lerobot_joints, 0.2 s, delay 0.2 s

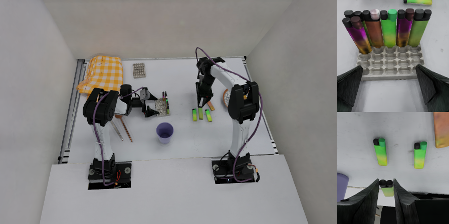R joints 16 121 103 -77 -9 19, 331 -170 84, -14 13 -98, -7 -99 -12, 22. L joints -12 122 48 45 70 28, 362 74 27, 10 -98 -17, -99 -10 0, 90. Camera -153 38 917, 47 -3 -88, -4 -100 2
{"right_j1.pos": 15.9, "right_j2.pos": 121.4, "right_j3.pos": 103.1, "right_j4.pos": -76.7, "right_j5.pos": -8.9, "right_j6.pos": 19.4, "right_grip.pos": 23, "left_j1.pos": -11.9, "left_j2.pos": 121.9, "left_j3.pos": 48.5, "left_j4.pos": 44.9, "left_j5.pos": 70.3, "left_j6.pos": 27.8, "left_grip.pos": 94}

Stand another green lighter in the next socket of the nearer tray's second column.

{"right_j1.pos": 17.0, "right_j2.pos": 114.8, "right_j3.pos": 106.7, "right_j4.pos": -75.0, "right_j5.pos": -21.0, "right_j6.pos": 4.1, "right_grip.pos": 8, "left_j1.pos": -12.2, "left_j2.pos": 122.0, "left_j3.pos": 48.3, "left_j4.pos": 42.3, "left_j5.pos": 68.7, "left_j6.pos": 29.1, "left_grip.pos": 93}
